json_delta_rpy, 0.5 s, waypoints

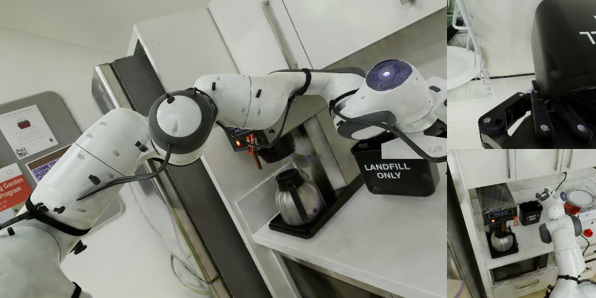R 744 -507 161, 70 -5 -72, 24 96 16, 6. Camera -43 -522 472, 75 65 -11, 54 -71 -45

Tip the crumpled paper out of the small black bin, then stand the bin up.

{"arm": {"position": {"x": -19.7, "y": 12.6, "z": -18.0}, "rotation": {"roll": 17.1, "pitch": 4.6, "yaw": -19.1}, "grip": 0.00}}
